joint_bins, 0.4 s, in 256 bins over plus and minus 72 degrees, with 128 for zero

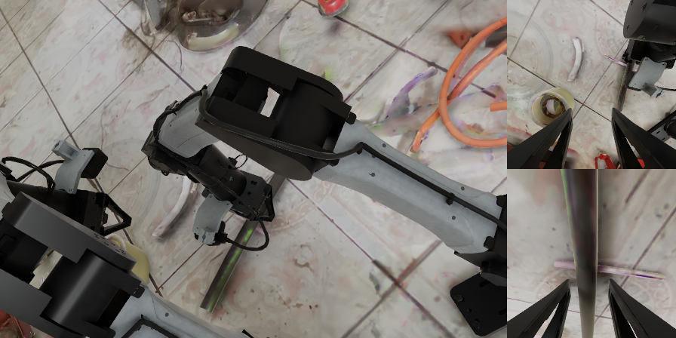R joints 43 130 102 -61 -2 -83, 316 134 17, -2 3 -100, 81 59 0, 52. L joints 31 105 101 -82 16 70, 328 311 189, 21 -20 -96, -64 -77 2, 55. Camera -215 -79 702, 66 20 -73, -30 -82 -49

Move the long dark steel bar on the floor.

129 128 128 128 128 128 33 128 128 128 128 128 128 140
